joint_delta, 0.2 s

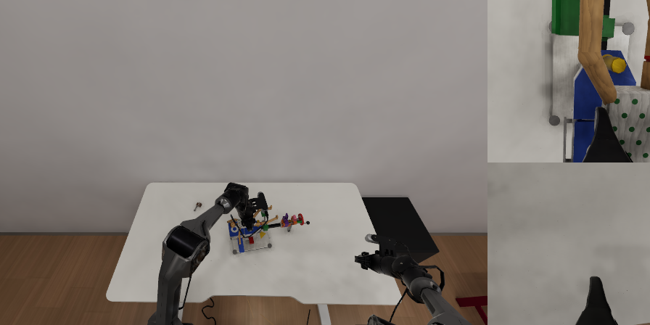R joints -24 68 -21 28 25 -38, 220 -358 184, 41 0 -91, -16 -98 -7, 42. L joints -28 119 -92 -9 61 53, 373 68 185, 2 -19 -98, -98 -21 2, 36. Camera -49 76 1019, 67 2 -75, 1 -100 -2

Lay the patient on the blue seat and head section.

R500500500500500500501 L498507507500481501464
